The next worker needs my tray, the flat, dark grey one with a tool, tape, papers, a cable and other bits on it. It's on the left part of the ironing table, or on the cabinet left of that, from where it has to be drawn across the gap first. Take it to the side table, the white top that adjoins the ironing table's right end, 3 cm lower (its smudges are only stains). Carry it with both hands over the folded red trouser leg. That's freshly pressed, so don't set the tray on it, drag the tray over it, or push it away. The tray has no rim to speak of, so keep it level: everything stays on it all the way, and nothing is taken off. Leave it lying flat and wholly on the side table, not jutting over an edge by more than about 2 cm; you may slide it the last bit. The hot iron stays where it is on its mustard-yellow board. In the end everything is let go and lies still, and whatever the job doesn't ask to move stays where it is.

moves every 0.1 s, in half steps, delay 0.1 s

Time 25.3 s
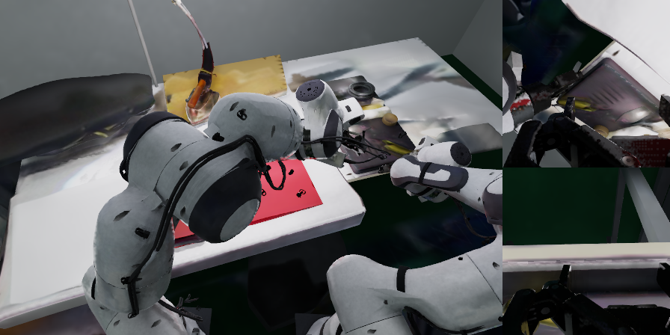C555 R636746427486587547404499472088e625625306 L577691405548585520424530558088e479588312

R497498512
R498500508
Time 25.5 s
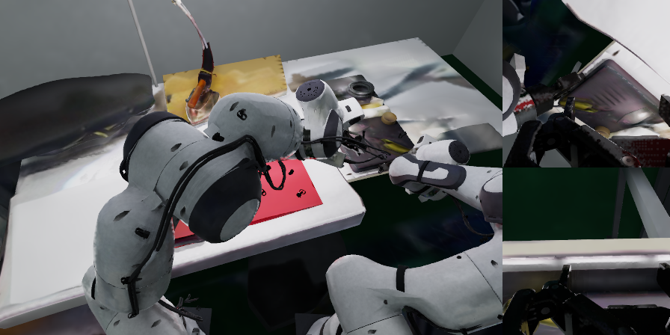C555 R636746428486587547404499472088e625625307 L577691405548585520424530558088e479588312

R499500506
R499500506
R499498506
R499498506
R499498506
R499500504
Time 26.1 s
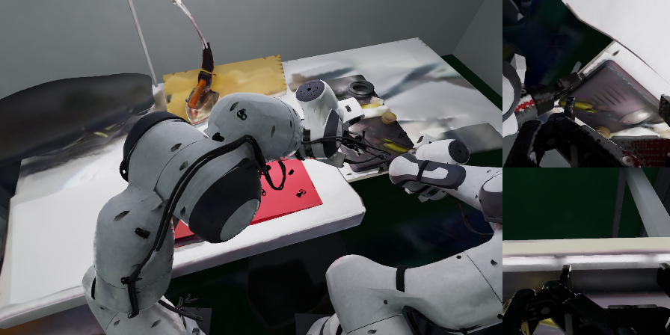C555 R636746428486587548404499473088e625625307 L577691405548585520424530558088e479588312

hold
hold
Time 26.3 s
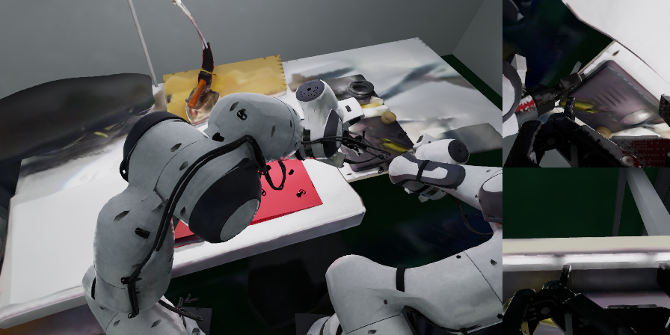C555 R636746429486587548404499473088e625625307 L577691405548585520424530558088e479588312

hold
R504494491
R507490481
R510480461
R511474447
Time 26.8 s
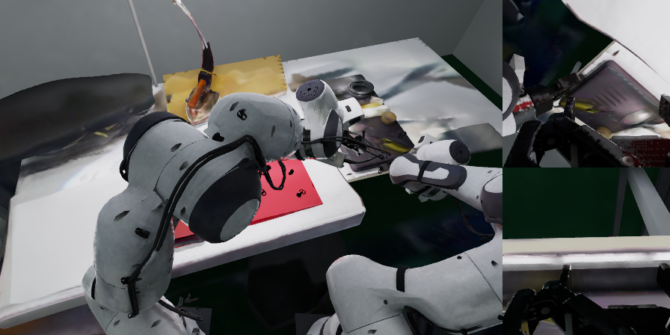C555 R637745427486587548404500473088e625624306 L577691405548585520424530558088e479588312

R512458441
R512446443
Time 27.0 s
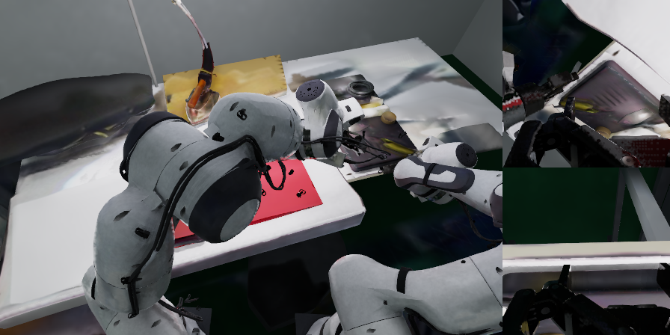C555 R638742422486586548404500473088e625621301 L577691405548585520424530558088e479588312

R511426437
R513412431
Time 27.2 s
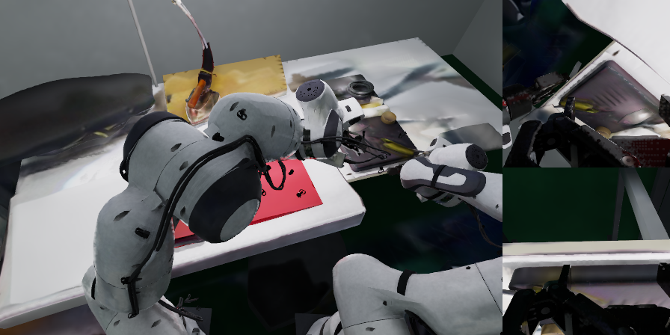C555 R640735417486586549404500473088e625616295 L577691405548585520424530558088e479588312

R511408431
R509414436
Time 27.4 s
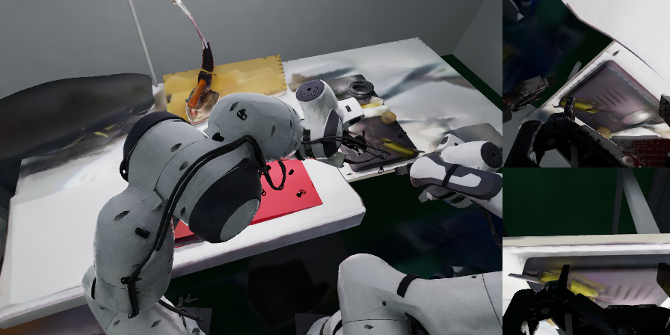C555 R642725411487586549404500473088e623610286 L577691405548585520424530558088e479588312

R503438455
R502458466
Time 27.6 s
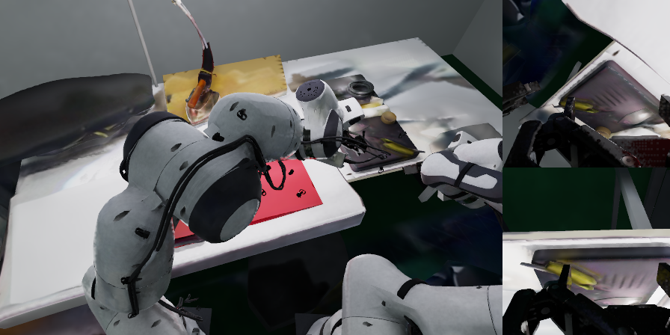C555 R643717406487586549404500473088e620605279 L577691405548585520424530558088e479588312

R498484481
R497496489e490488498
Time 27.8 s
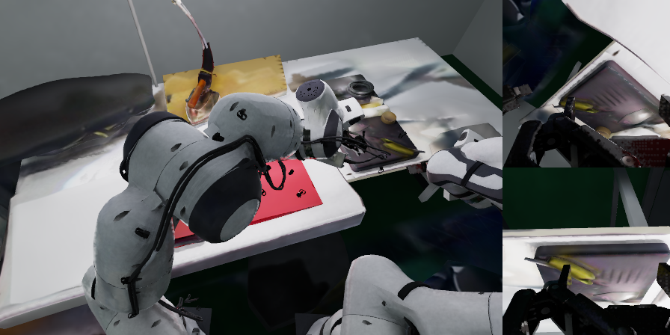C555 R643713403486586549404500473088e619603276 L577691405548585520424530558088e479588312

R496504493e493490504
R498502493
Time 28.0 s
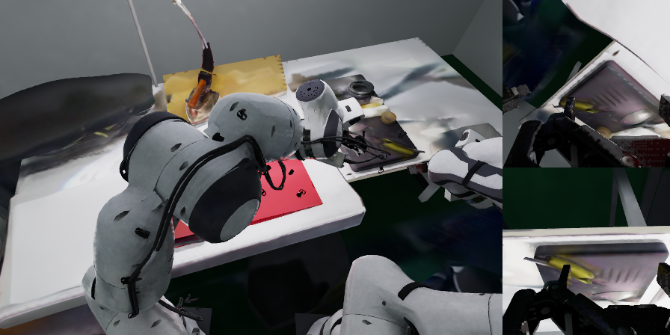C555 R643713403486586549404499473088e618603275 L577691405548585520424530558088e479588312

R499504494
R500504492
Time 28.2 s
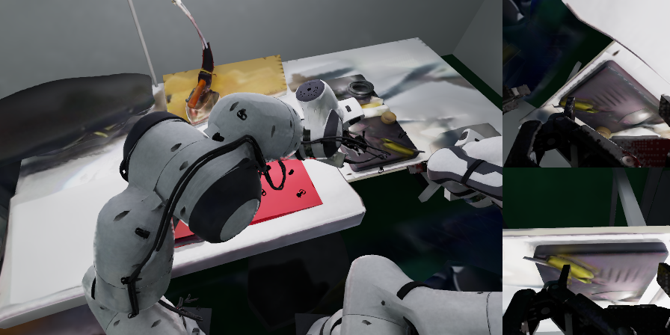C555 R643713403486586548404499473088e618602276 L577691405548585520424530558088e479588312

R501502496
hold
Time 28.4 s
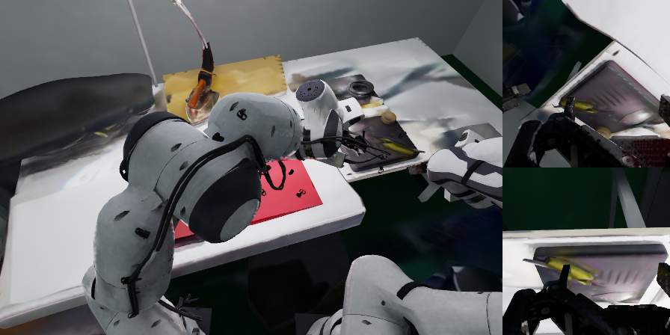C555 R643713403486586548404499473088e618602276 L577691405548585520424530558088e479588312

hold
hold
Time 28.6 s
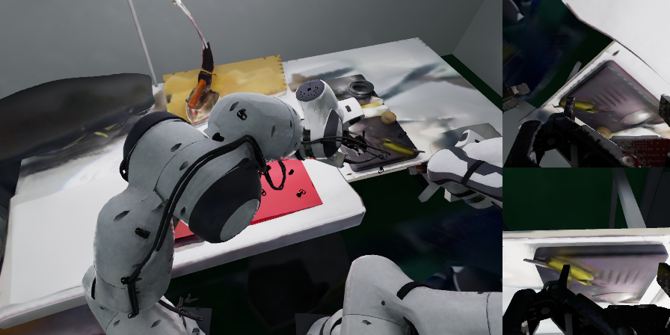C555 R643713403486587548404499473088e618602276 L577691405548585520424530558088e479588312

hold
hold
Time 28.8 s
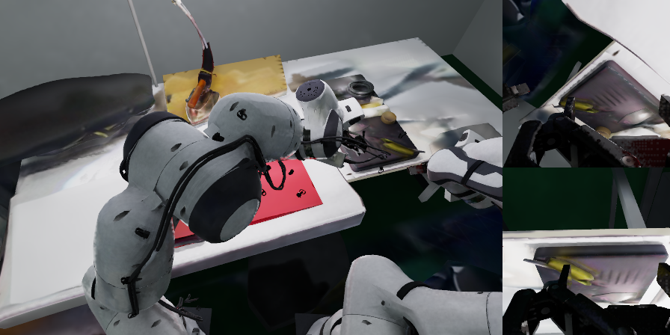C555 R643713403486587548404500473088e618602276 L577691405548585520424530558088e479588312

hold
hold
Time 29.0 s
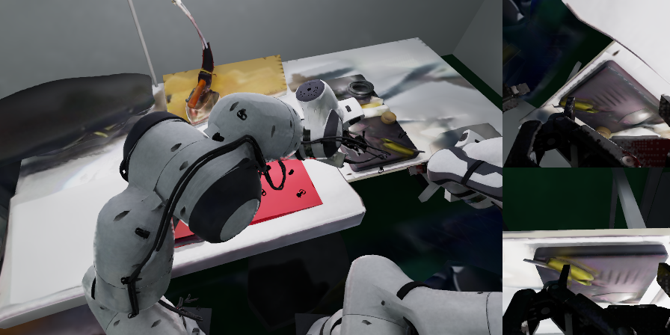C555 R643713402486587548404500473088e618602276 L577691405548585520424530558088e479588312

hold
hold
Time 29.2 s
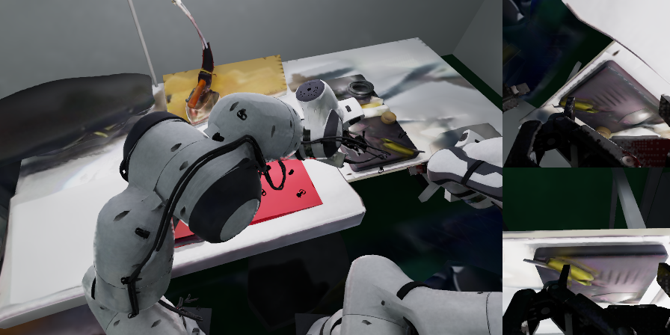C555 R643713402486587548404500473088e618602276 L577691405548585520424530558088e479588312

hold
hold
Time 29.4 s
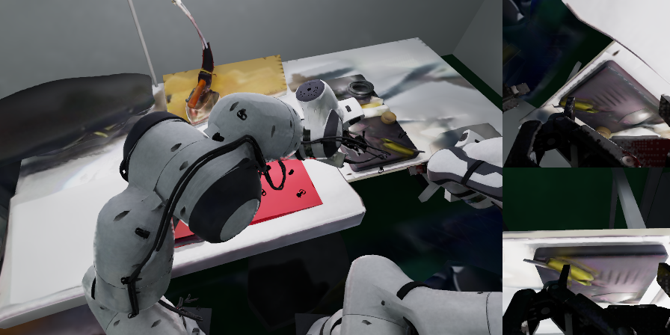C555 R643713402486587548404499473088e618602276 L577691405548585520424530558088e479588312

hold
hold
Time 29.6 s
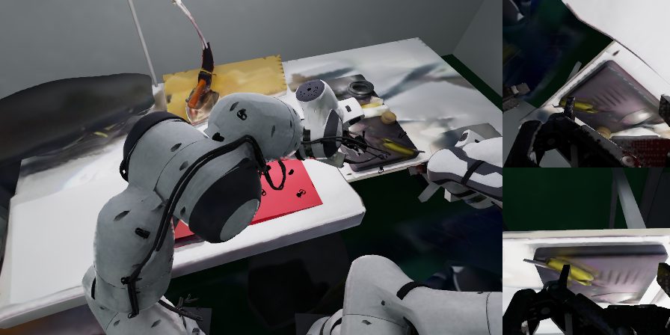C555 R643713402486587548404499473088e618602276 L577691405548585520424530558088e479588312

done
